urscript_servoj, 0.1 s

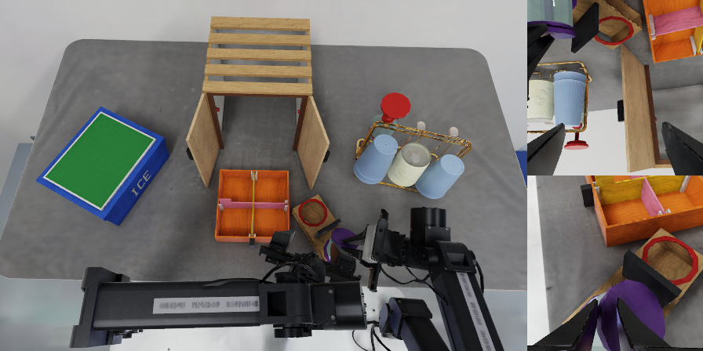R joints -3 49 31 -56 -47 -71, 159 -187 105, 21 71 -67, 96 -27 1, 14. L joints -87 105 101 -66 -45 119, 146 -94 229, 71 -21 -68, 30 95 2, 74. Camera 1 1 855, 40 0 -92, 2 -100 1
servoj([-0.0531, 0.8489, 0.5495, -0.9728, -0.8155, -1.2346]) # right
rq_move(215) # right
servoj([-1.5170, 1.8270, 1.7679, -1.1570, -0.7913, 2.0743]) # left
rq_move(47) # left

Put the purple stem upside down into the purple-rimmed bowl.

servoj([-0.0548, 0.8537, 0.5259, -0.9603, -0.7887, -1.2367]) # right
rq_move(234) # right
rq_move(46) # left
